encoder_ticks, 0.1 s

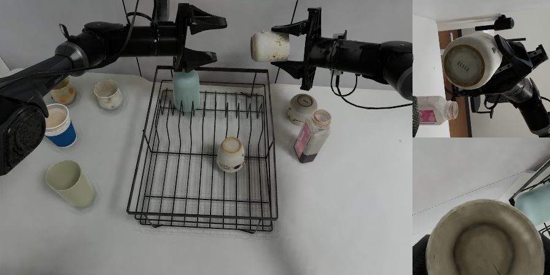R joints -3 122 -94 82 57 -2, 534 -145 241, 49 82 -30, -40 -10 -91, 63. L joints -12 131 -108 -93 62 25, 509 -11 269, 25 -96 -14, -8 -16 98, 87. Camera 2 -28 686, 55 4 -84, 7 -100 0
2015,3431,978,2984,2698,2023,63,1908,3541,824,995,2757,2327,87

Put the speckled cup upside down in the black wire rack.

2029,3429,990,3043,2714,2042,52,1895,3564,783,990,2754,2314,87
